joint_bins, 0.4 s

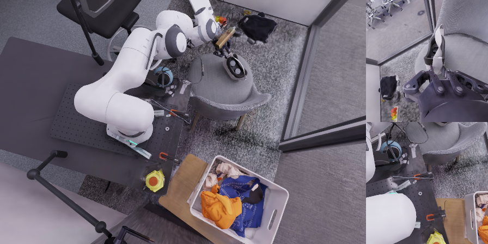R joints 88 92 -29 -53 -15 138 -48, 348 660 -37, 64 -11 -76, -46 -85 -26, 30. Camera 266 -134 1094, -7 24 -97, 96 26 0

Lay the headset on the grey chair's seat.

122 125 138 129 113 126 133 203
